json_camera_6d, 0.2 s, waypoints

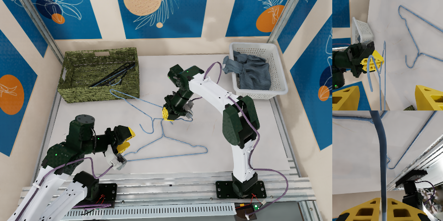R 0 32 928, -50 69 52, 36 71 -60, 4. L -134 105 793, 80 -4 60, -43 67 60, 53. Camera 971, -1 -50 -87
{"right": {"position": [0.000, 0.032, 0.928], "rotation": [0.786, 0.116, 0.607, 0.360, 0.712, -0.602], "gripper": 0.004}, "left": {"position": [-0.134, 0.105, 0.793], "rotation": [0.431, 0.738, -0.519, -0.426, 0.674, 0.604], "gripper": 0.053}}

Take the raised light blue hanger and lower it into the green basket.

{"right": {"position": [0.000, 0.032, 0.928], "rotation": [0.787, 0.116, 0.606, 0.360, 0.711, -0.604], "gripper": 0.000}, "left": {"position": [-0.136, 0.107, 0.805], "rotation": [0.460, 0.714, -0.527, -0.425, 0.699, 0.576], "gripper": 0.054}}
